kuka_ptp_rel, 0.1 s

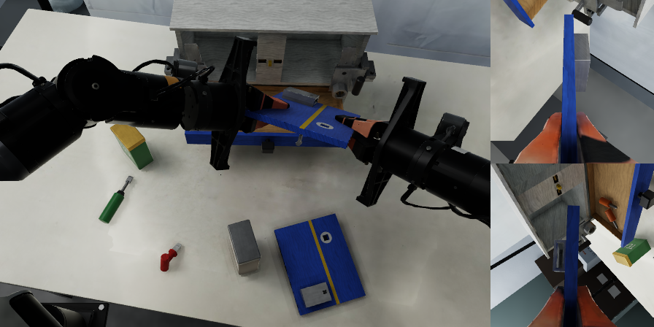R joints 7 68 -46 75 36 35, 302 -99 297, 60 70 -38, -62 12 -78, 8. L joints -34 79 -69 -48 40 -62, 304 -4 309, 43 -77 -47, 62 -13 78, 8. Camera 6 -3 704, 47 6 -88, 14 -99 1

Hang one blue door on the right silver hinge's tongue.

R: PTP_REL {A1 -0.15, A2 -0.05, A3 -0.04, A4 -0.08, A5 0.14, A6 0.04}
R: GRIP(0.0)
L: PTP_REL {A1 -0.21, A2 -0.05, A3 0.24, A4 -0.13, A5 -0.40, A6 0.02}
L: GRIP(0.0)
